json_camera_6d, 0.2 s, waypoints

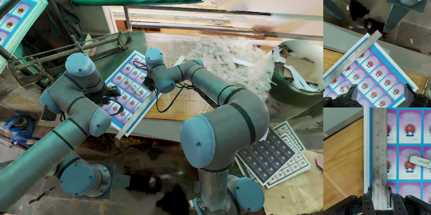R -34 -103 1045, 0 38 92, -81 -54 23, 30. L -258 -37 837, -2 30 95, -98 17 -8, 87. Camera 965, 1 -38 -92
{"right": {"position": [-0.034, -0.103, 1.045], "rotation": [-0.589, 0.746, -0.310, -0.808, -0.544, 0.225], "gripper": 0.030}, "left": {"position": [-0.258, -0.037, 0.837], "rotation": [0.184, 0.937, -0.295, -0.983, 0.169, -0.076], "gripper": 0.087}}

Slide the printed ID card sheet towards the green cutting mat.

{"right": {"position": [-0.035, -0.097, 1.058], "rotation": [-0.575, 0.755, -0.316, -0.818, -0.531, 0.220], "gripper": 0.000}, "left": {"position": [-0.258, -0.036, 0.837], "rotation": [0.187, 0.937, -0.296, -0.982, 0.172, -0.077], "gripper": 0.088}}
